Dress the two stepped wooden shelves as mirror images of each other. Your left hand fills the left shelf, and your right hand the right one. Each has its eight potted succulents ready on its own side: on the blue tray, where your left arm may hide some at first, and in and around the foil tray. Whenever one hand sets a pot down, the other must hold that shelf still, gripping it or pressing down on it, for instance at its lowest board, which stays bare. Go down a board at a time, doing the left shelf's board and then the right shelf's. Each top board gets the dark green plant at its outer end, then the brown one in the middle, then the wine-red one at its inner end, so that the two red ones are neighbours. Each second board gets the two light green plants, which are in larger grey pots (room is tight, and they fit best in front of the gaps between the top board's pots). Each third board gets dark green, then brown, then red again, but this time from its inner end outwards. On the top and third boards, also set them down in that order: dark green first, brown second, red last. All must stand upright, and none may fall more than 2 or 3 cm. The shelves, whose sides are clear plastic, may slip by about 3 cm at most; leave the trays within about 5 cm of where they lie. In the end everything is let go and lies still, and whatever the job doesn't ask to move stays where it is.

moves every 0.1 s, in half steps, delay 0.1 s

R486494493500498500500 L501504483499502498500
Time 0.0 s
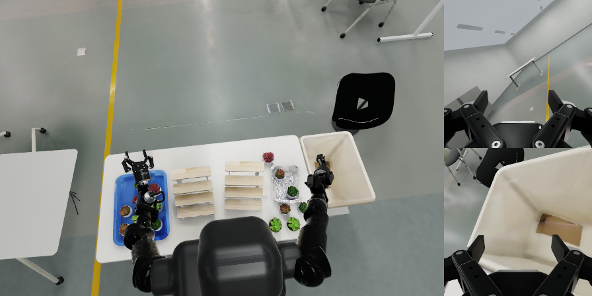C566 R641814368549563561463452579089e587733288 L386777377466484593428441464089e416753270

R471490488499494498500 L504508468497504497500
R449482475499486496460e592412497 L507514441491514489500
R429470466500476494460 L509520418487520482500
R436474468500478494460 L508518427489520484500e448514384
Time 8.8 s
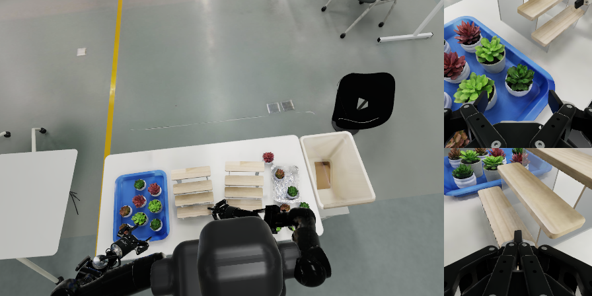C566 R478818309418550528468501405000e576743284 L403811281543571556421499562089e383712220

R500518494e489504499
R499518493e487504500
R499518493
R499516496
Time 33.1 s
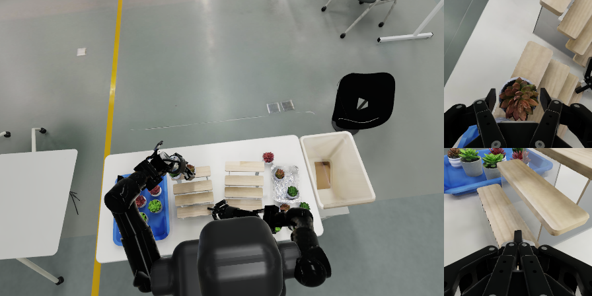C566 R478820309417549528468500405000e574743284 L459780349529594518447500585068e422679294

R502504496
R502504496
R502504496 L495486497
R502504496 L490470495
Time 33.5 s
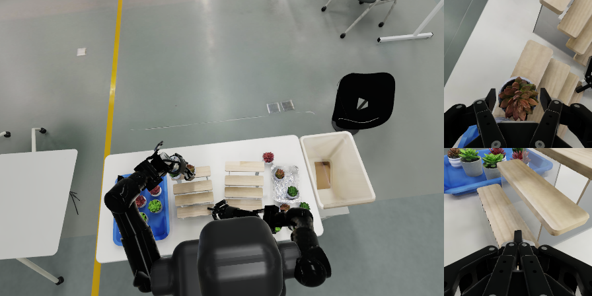C566 R478820309417549528468500405000e574743284 L459780348528594518447499585068e421678294

R502504496 L479448491
R502504496 L468428488500496500500
R502504496 L442418481500490500512
R502504496 L420412477502482499512
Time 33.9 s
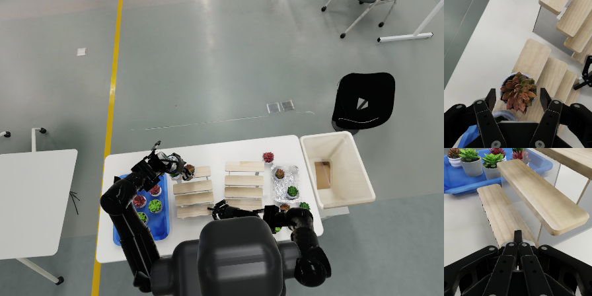C566 R478820309417549528468500405000e574743284 L457776347528594518447499585070e420676292

R502504496 L400430472502476499508
R502504496 L389446469503470497500
R502504496 L404464471502472499500
R502504496 L403490470503470497500
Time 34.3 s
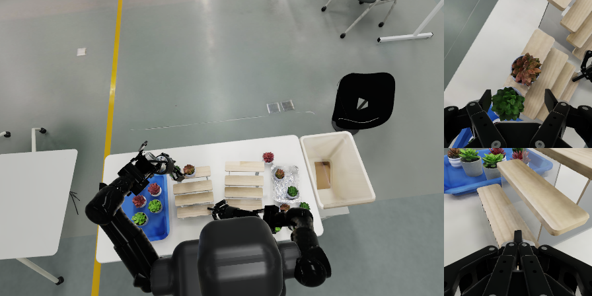C566 R478820309417549528468500405000e574743284 L446768344527594521440499580080e413670285

R502504496 L402512468503468497500
R502504496 L403526467502466496500
R502504496 L405544469503464495500
R502504496 L406558467503464495500
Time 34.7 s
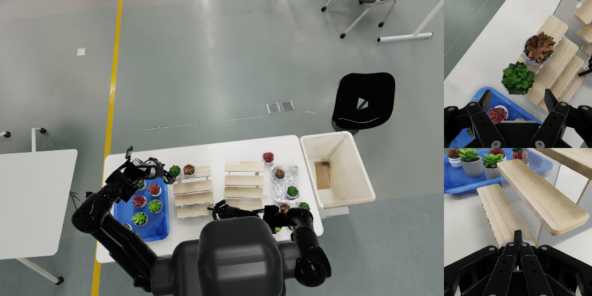C566 R478820309417549528468500405000e574743284 L435769341524594525431499572080e407670279

R502504496 L408572466503462495500
R502504496 L412584468505462496500
R502504496 L415592468503462497500
R502504496 L419596470503462497500
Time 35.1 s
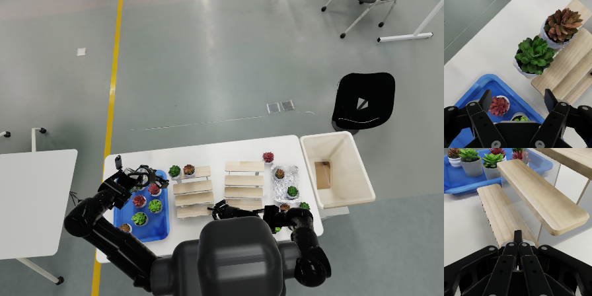C566 R478820309417549528468500405000e574743284 L425776338522593530422499562080e401673276

R502504496 L420602471503464497500
R502504496 L424606473503464497500
R502504496 L425608474503464497500
R502504496 L426610479504464499500
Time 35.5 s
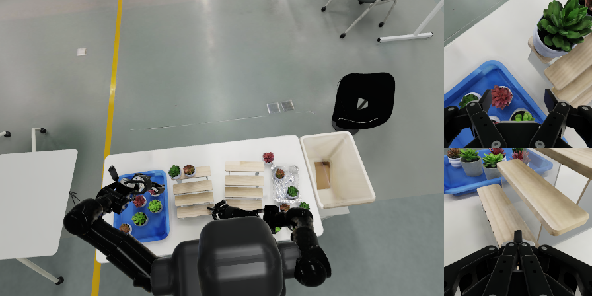C566 R478820309417549528468500405000e574743284 L417787335519592534414499551080e397679276

R502504496 L428612480504464499500
R502504496 L434608485506466498500e479586510
R502504496 L450588488504474499500e484572509
R502504496 L458580491504478499500
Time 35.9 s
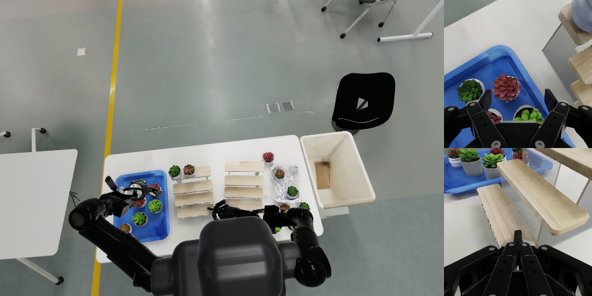C566 R478820309417549528468500405000e574743284 L408801332515591538407499538080e395689278

R502504496 L465572496503482500500
R502504496 L470566499502484499500
R502504496 L477558501502486499500
R502504496 L481548503502488499500
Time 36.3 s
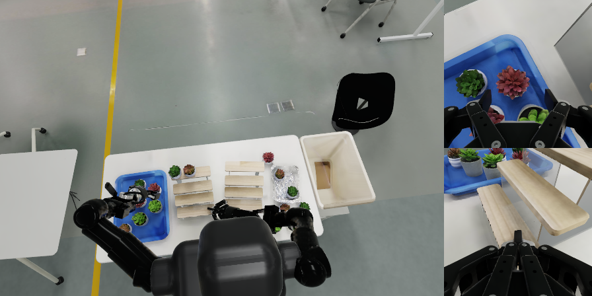C566 R478820309417549528468500405000e574743284 L404809331512591539405499531080e394695279

R502504496 L488542505502492499500
R502504496 L492534507502494499500
R502504496 L497530508
R502504496 L499524508
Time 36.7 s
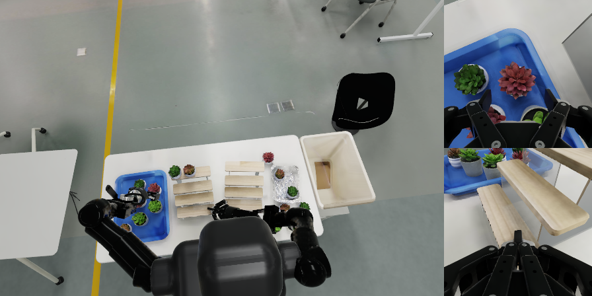C566 R478820309417549528468500405000e574743284 L403813331511591540404499528080e394699280

R502504496 L501522510
R502504496 L502520511
R502504496 L503518510
R502504496 L502514509
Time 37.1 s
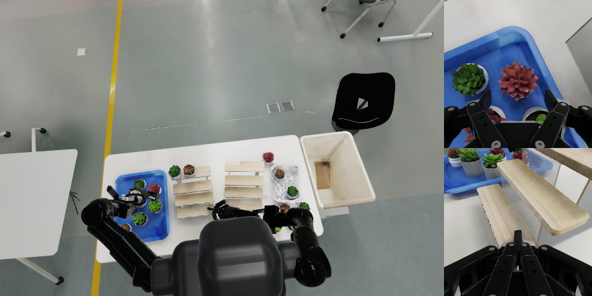C566 R478820309417549528468500405000e574743284 L402816332511591540404499528080e395702281

R502504496 L504508507
R502504496 L502504506
R502504496 L504502505
R502504496 L504502505
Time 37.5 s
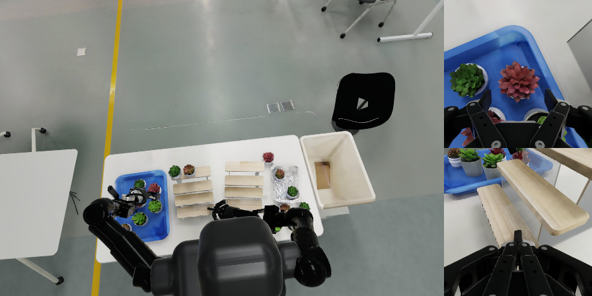C566 R478820309417549528468500405000e574743284 L402817332511591540404499528080e395703281

R502504496 L504500505
R502504496 L503500503
R502504496
R502504496
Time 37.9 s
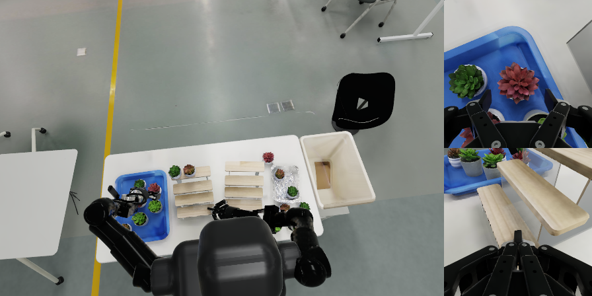C566 R478820309417549528468500405000e574743284 L403817333511591540404499528080e395703282

R502504496
R502504496
R502504496 L501516507
R502504496 L505530515
R502504496 L505546522
R502504496 L508554525
R502504496 L508554525
